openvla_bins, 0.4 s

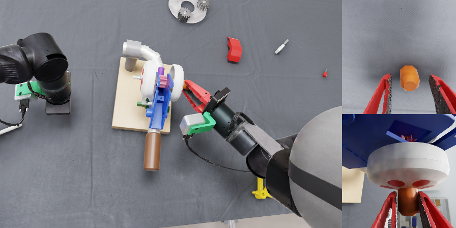R 43 -62 595, -68 -68 28, 23 -56 -80, 20. L -278 -26 671, -24 32 92, -11 -95 30, 38. Camera 700, 24 -32 -92

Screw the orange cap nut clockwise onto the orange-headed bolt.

128 128 128 128 128 128 0 127 129 131 128 128 128 107
